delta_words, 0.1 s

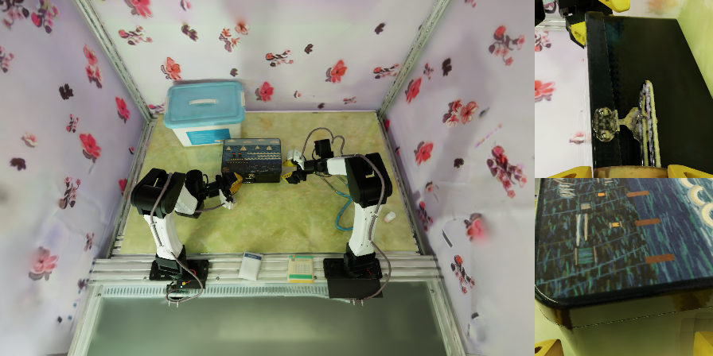R 71 895 550, -91 41 10, 11 -1 99, 53. L -110 877 489, 88 18 43, -13 98 -16, 29. Camera 950, 0 87 50, 100 0 0

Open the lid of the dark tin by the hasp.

R left 21 up 2 near 9 tipnear 2 ccw 4 tipleft 3 open 1 L right 15 up 10 near 12 cw 5 tipright 2 close 10
